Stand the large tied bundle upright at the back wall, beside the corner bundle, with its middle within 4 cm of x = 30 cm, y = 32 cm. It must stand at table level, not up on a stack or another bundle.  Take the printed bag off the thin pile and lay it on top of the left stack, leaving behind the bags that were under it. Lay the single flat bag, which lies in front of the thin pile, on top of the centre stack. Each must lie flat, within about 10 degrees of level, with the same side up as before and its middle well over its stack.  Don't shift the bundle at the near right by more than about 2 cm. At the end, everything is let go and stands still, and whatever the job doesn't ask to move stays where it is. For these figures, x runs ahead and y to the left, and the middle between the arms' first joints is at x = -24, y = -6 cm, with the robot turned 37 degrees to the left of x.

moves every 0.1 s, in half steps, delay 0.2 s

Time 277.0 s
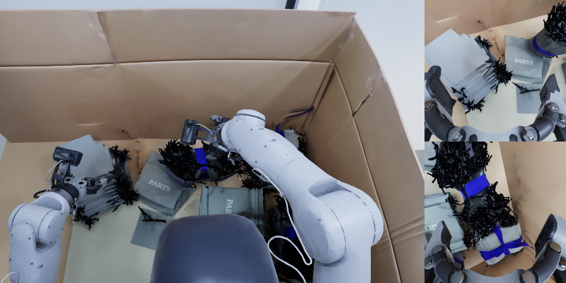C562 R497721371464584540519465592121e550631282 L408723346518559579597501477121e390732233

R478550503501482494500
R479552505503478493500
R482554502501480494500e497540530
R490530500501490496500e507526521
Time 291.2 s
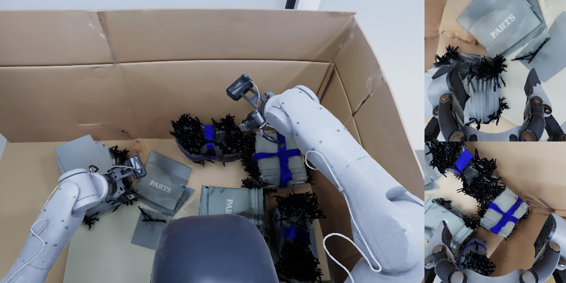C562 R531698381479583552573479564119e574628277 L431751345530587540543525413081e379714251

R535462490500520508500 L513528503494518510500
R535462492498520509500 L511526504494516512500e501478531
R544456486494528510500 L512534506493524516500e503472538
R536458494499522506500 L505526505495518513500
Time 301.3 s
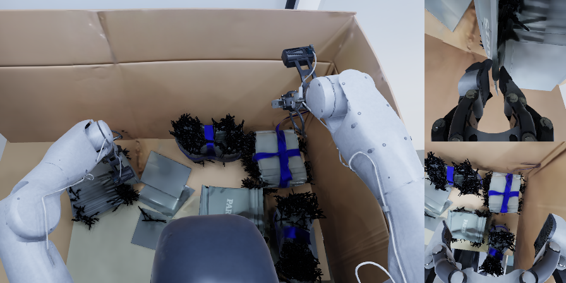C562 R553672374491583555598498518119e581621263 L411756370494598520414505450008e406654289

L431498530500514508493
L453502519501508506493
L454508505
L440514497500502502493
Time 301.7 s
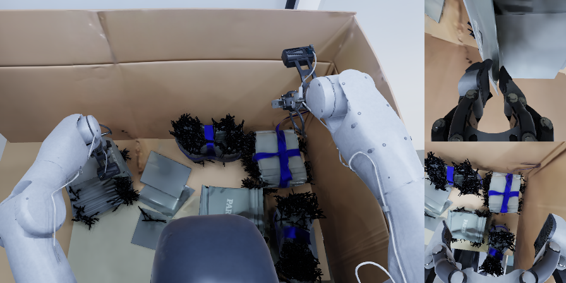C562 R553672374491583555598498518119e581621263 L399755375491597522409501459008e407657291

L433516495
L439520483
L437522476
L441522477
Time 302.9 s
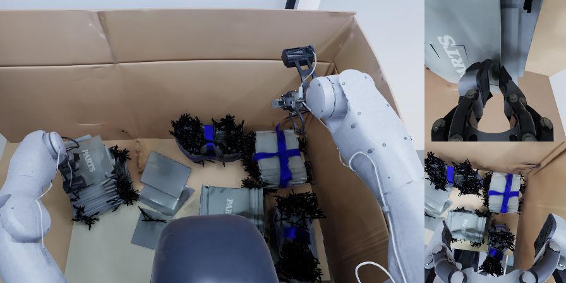C562 R553672374491583555598498518119e581621263 L370765368490597522408500460008e396665287

L482512494
L485510495
L487510495
L489510496
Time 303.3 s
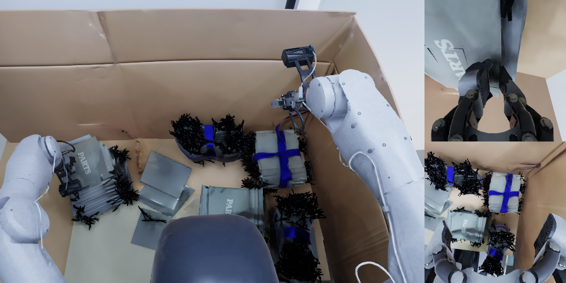C562 R553672374491583555598498518119e581621263 L366767366490597522408500460008e395667287

L489510496
L489508496
L491506498
L496504499
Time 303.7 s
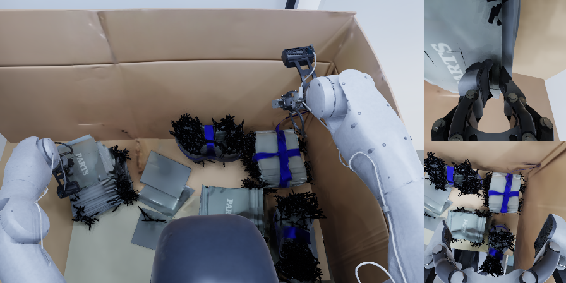C562 R553672374491583555598498518119e581621263 L364769365490597522408500460008e394668286

hold
hold
L498502500500502500533
L498502500500502500533
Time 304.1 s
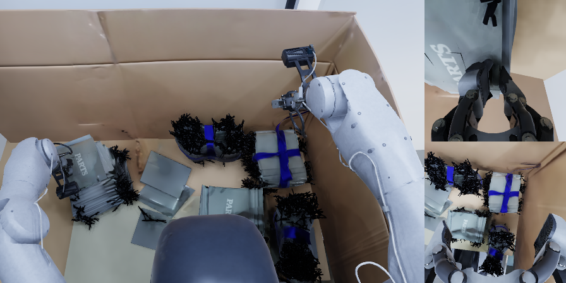C562 R553672374491583555598498518119e581621263 L364769365490597522408500460008e394669286

L500500498500500500525
L500500498500500500506
hold
hold
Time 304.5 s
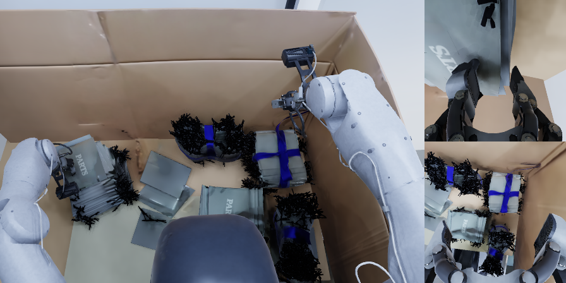C562 R553672374491583555598498518119e581621263 L363770365490597522408500461040e394669286

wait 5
L512460491497490497540
L526418480494482493540
L546424475496482493527
L553458465496482493508
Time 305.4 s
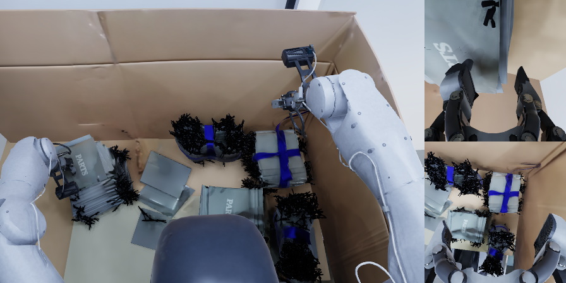C562 R553672374491583555598498518119e581621263 L364767363490597520409499458054e394666285

L555480461496486493500
L555490463496488493500
L560502457496486493500
L559508455497486495500
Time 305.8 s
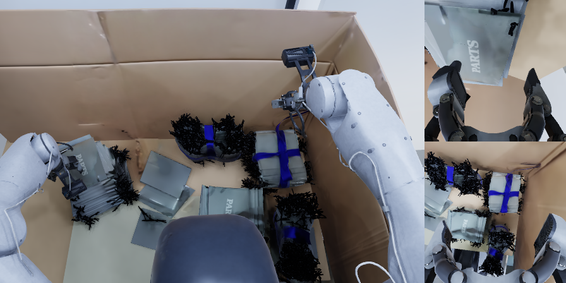C562 R553672374491583555598498518119e581621263 L374756356492598516417502445080e391653279

L562508457496488493500
L564506458496488493500e480496476
L562508457496488493500e480498476
L566508458496488493500
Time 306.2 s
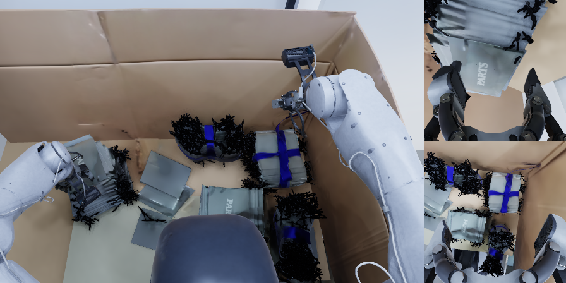C562 R553672374491583555598498518119e581621263 L385757347494599513423503436080e389649274

L564506456495488495500
L564506458496488493500
L562508457496488493500
L563510455496488493500
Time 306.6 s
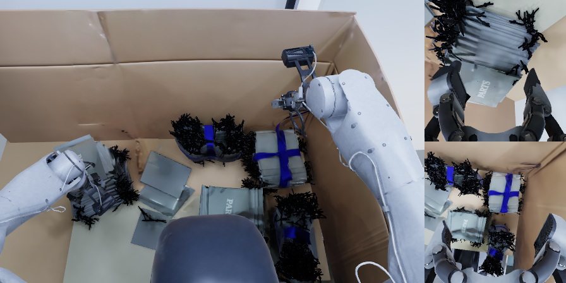C562 R553672374491583555598498518119e581621263 L397759338496599510430504428080e386649271

L564508456496488493500e510482500
L561512455494488493500e518478508
L553516455493488497500
L555520452495488495500
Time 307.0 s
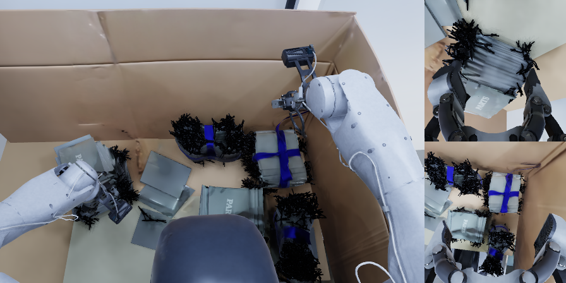C562 R553672374491583555598498518119e581621263 L408761331500600508438506422080e385648269

L557524454495488495500
L557530454494486493500e521494522
L555532454494488493500e526494525
L544538453493488497500
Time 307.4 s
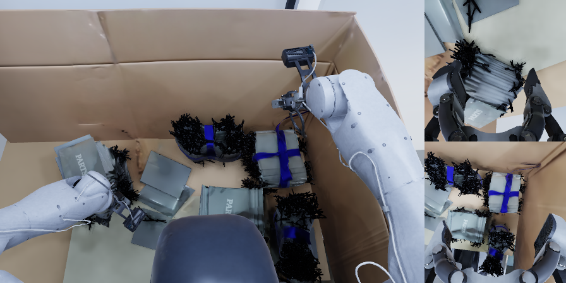C562 R553672374491583555598498518119e581621263 L420765322503600505448506415080e387648271

L547544454493488496500
L551542455493488496500
L550544458493488496500
L548548458492488494500
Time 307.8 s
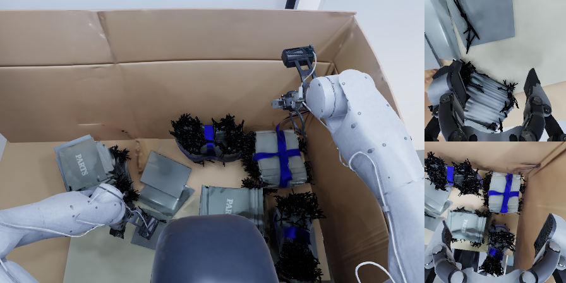C562 R553672374491583555598498518119e581621263 L430772314506600503457505410080e390649276

L542546459493488496500e503540522
L528530469495494497500e499530513
L527524475495496495500
L526522478497494497500
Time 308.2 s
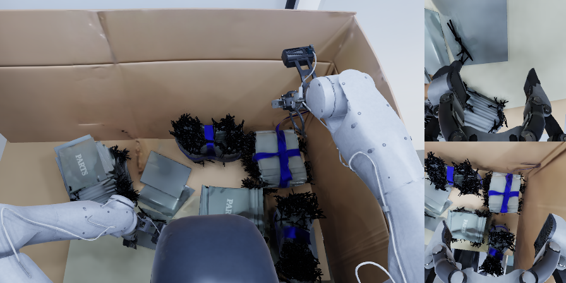C562 R553672374491583555598498518119e581621263 L438781308509600501465504406080e393655281

L522522480498494499500
L520518479495496497500
L517516484
L514514489498496499500
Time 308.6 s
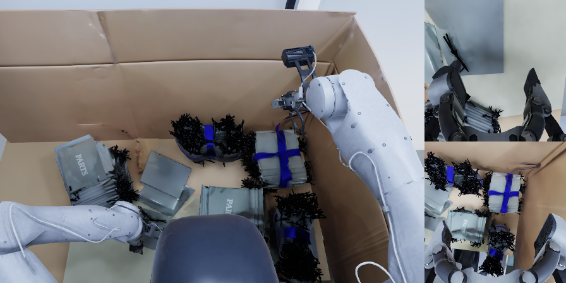C562 R553672374491583555598498518119e581621263 L442785305511599500469503405080e393658283

L512510489
L510510490
L512510489498498499500
L511510487
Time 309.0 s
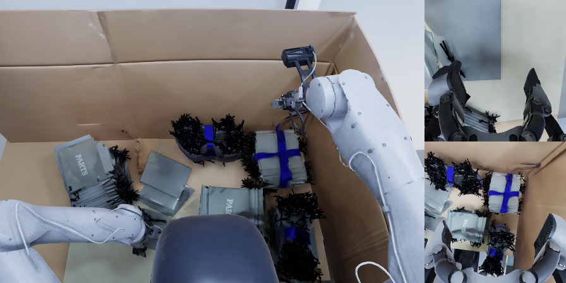C562 R553672374491583555598498518119e581621263 L444787303511599499472503404080e394660284

L508508492
L507504494e494510499
L505502497e493508497
L503502497
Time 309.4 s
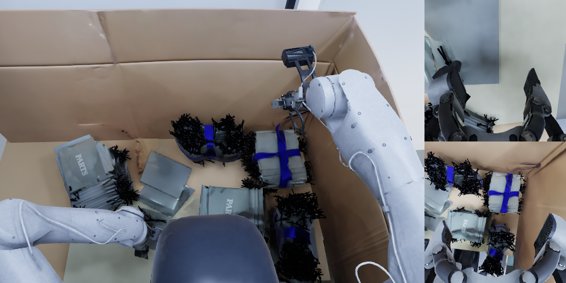C562 R553672374491583555598498518119e581621263 L445788302512599499472502404080e395661285

hold
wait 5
L500526502
L499546504
L498542499
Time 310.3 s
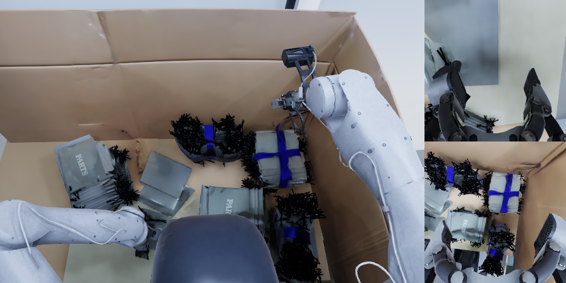C562 R553672374491583555598498518119e581621263 L446790302512599499472502404080e394663285

L500534500
L502530501
L500528500e501526504
L500522500e498524500
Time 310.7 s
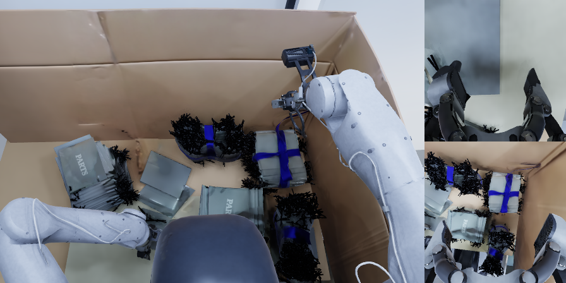C562 R553672374491583555598498518119e581621263 L445797302512599498473502404080e396669288

L500514500
L500512500
L500512500
L500512500
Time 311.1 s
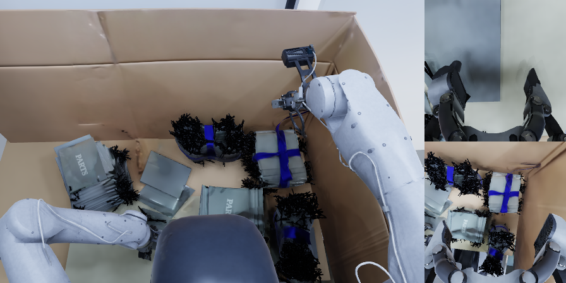C562 R553672374491583555598498518119e581621263 L446801302512599498473502404080e397672288

L500512502
L502514501
L502510500
L502504500
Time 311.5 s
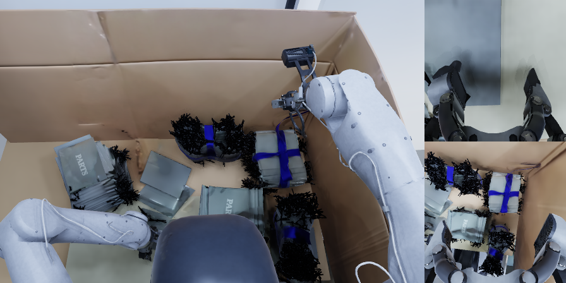C562 R553672374491583555598498518119e581621263 L445804302512599498473501404080e397674289

hold
hold
hold
L502500500500500498460
L500500500500500500460
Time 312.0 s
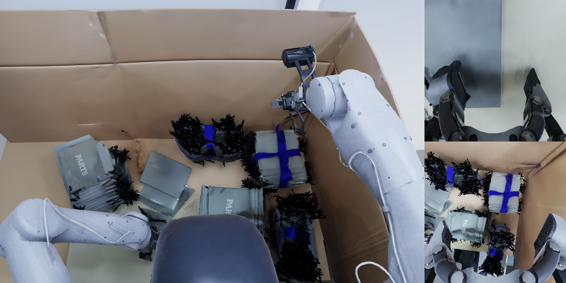C562 R553672374491583555598498518119e581621263 L445805302512599498472501404080e398675289

L498500500500500500460
L498500499500500500460
L498500499500500500465
L498502500500500500478
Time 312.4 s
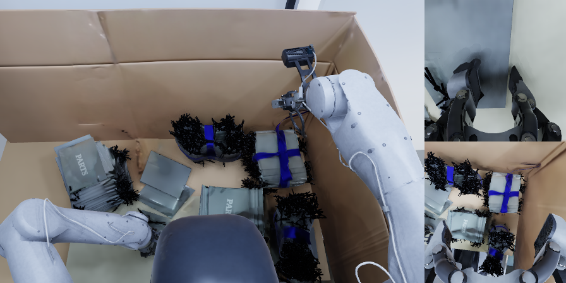C562 R553672374491583555598498518119e581621263 L446805303512599498472502404036e398675289

L500500500500500500493
L500500498500500500493
L500500498500500500493
hold
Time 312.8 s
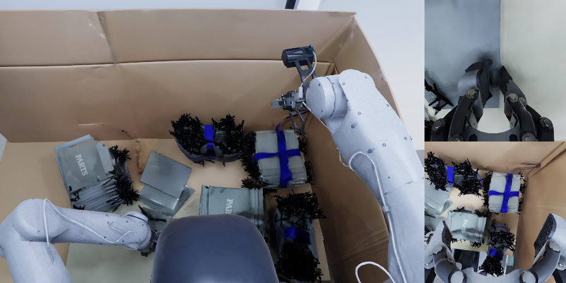C562 R553672374491583555598498518119e581621263 L446805302512599498472502404009e397675289

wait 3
L498466492500498500493
L497430486500496502493
L502402501502494501493
L506390517504494501493e461440456
L509384529504494501493e462444453
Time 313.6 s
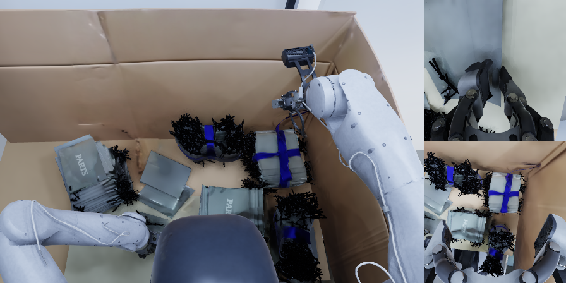C562 R553672374491583555598498518119e581621263 L445796300511599498475501403009e394669286

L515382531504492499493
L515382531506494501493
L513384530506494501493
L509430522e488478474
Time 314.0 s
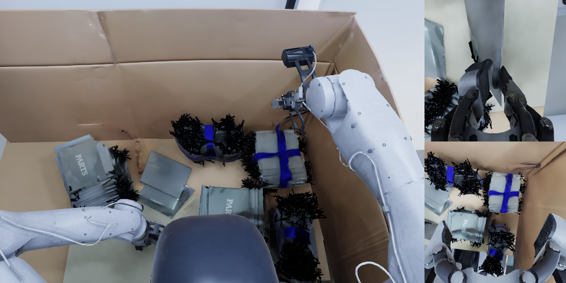C562 R553672374491583555598498518119e581621263 L446773303510600499480501402009e388657278

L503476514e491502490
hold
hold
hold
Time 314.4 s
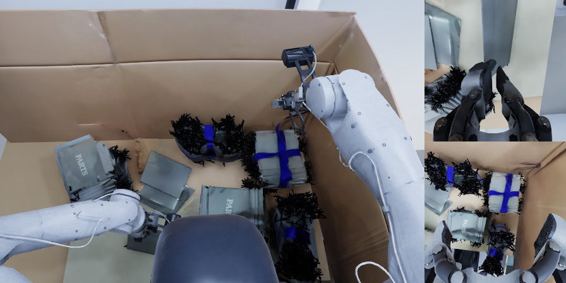C562 R553672374491583555598498518119e581621263 L447761307510600502482504402000e386652273

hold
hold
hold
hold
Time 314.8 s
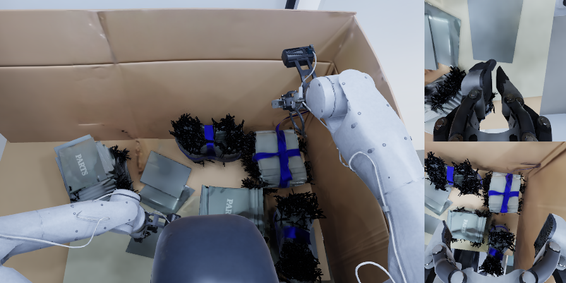C562 R553672374491583555598498518119e581621263 L447762307510600502482504402000e386652273

hold
L500524518500502500538
L502550534498504499538
L503558538496504499528
L503558538498504499508
L503560540498504499500
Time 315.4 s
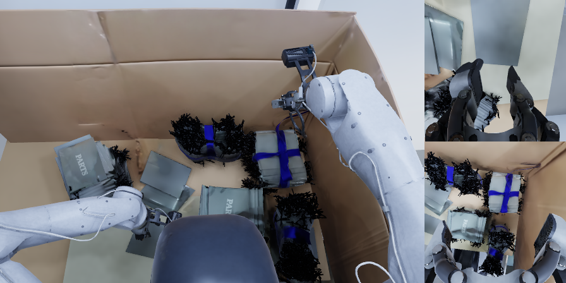C562 R553672374491583555598498518119e581621263 L448768311510599501480503402034e389655278

L502556536
L502534524e508534517
L502526518498502499500e505532511
L503528520
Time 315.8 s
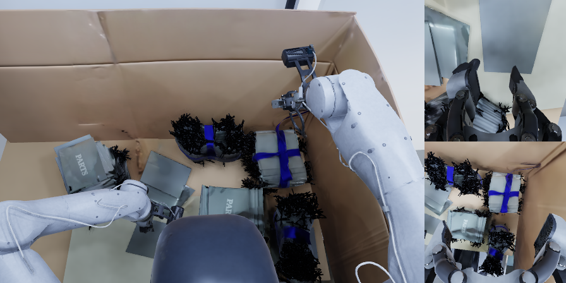C562 R553672374491583555598498518119e581621263 L448778318511599499477501403038e394662285

L501528520500502500500
L502522516
L503518514
L503514512500502498500
